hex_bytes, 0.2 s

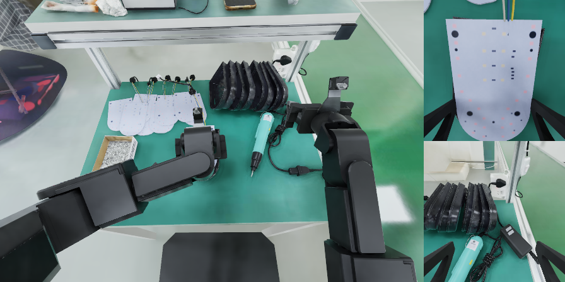R 254 391 338, 1 39 92, 100 -1 0, 99. L -36 516 260, -3 95 31, 100 0 9, 91. Base. Camera 581, -1 87 50, 100 1 0

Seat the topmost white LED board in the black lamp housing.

80080080080080080001E7AC82085280780081326B800800800
